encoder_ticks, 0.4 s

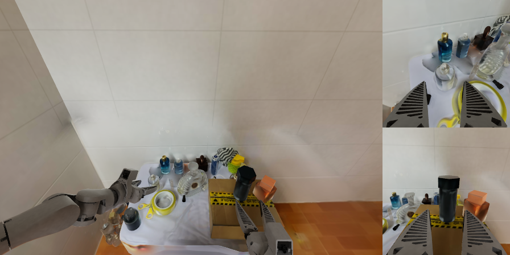R joints -105 -42 -22 -134 13 10 -43, 362 -187 202, 97 0 -25, 0 -100 2, 79. L joints 57 69 27 -116 -65 22 16, 528 242 83, 70 -25 -67, -34 -94 0, 84. Base. Camera 44 26 743, 84 0 -55, 0 -100 0
852,1571,1799,528,2192,2161,1564,79,2701,2834,2354,728,1303,2295,2232,84,0,0,2048

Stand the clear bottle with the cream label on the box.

852,1571,1799,528,2192,2161,1564,80,2664,2769,2370,778,1352,2324,2208,86,0,0,2048
